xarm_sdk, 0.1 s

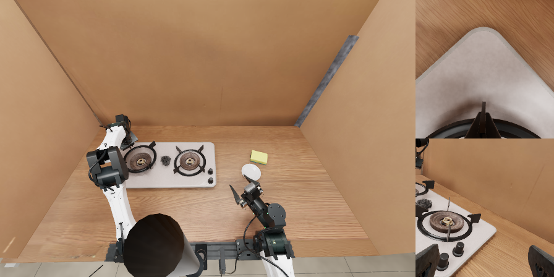R 219 -160 209, 86 52 1, 50 -83 27, 72. L 515 438 88, 29 30 -91, 73 -68 1, 3. Camera -67 -14 834, 65 -2 -76, -2 -100 1
right.set_servo_cartesian([219.1, -159.7, 209.0, 87.8, -74.3, 123.3])
right.set_gripper_position(671)
left.set_servo_cartesian([514.9, 437.9, 87.7, 179.3, -24.6, 47.3])
left.set_gripper_position(27)

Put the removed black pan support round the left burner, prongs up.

right.set_servo_cartesian([219.0, -159.5, 209.0, 87.7, -74.3, 123.5])
left.set_servo_cartesian([505.4, 438.1, 54.7, 180.6, -22.7, 48.2])
left.set_gripper_position(0)
